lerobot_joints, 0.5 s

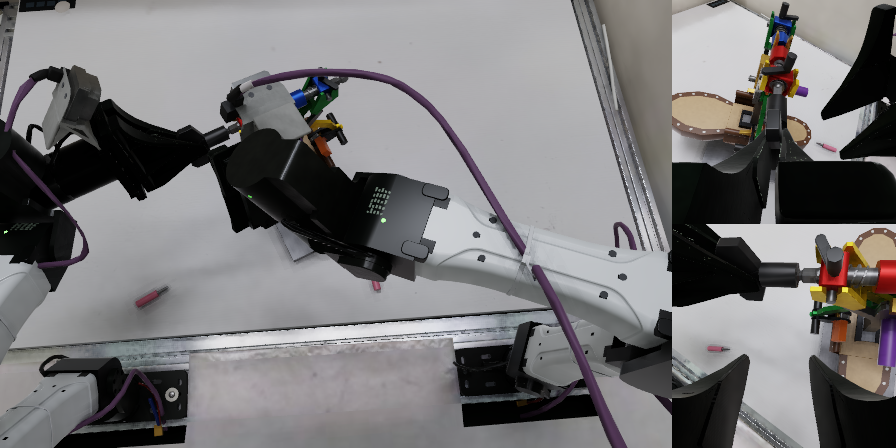R joints 65 86 78 -24 22 29, 231 70 246, 67 54 -50, 50 -83 -23, 50. L joints -3 64 36 27 63 -18, 280 132 257, 41 -91 0, -87 -39 32, 9. Camera -30 -28 804, 33 -1 -94, -7 -100 -1
{"right_j1.pos": 64.6, "right_j2.pos": 86.4, "right_j3.pos": 77.7, "right_j4.pos": -24.2, "right_j5.pos": 22.1, "right_j6.pos": 29.0, "right_grip.pos": 59, "left_j1.pos": -3.2, "left_j2.pos": 64.2, "left_j3.pos": 36.1, "left_j4.pos": 27.1, "left_j5.pos": 62.6, "left_j6.pos": -17.8, "left_grip.pos": 10}

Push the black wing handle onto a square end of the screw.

{"right_j1.pos": 64.6, "right_j2.pos": 86.4, "right_j3.pos": 77.7, "right_j4.pos": -24.2, "right_j5.pos": 22.1, "right_j6.pos": 29.0, "right_grip.pos": 60, "left_j1.pos": -4.5, "left_j2.pos": 64.9, "left_j3.pos": 36.2, "left_j4.pos": 28.4, "left_j5.pos": 61.3, "left_j6.pos": -16.4, "left_grip.pos": 0}
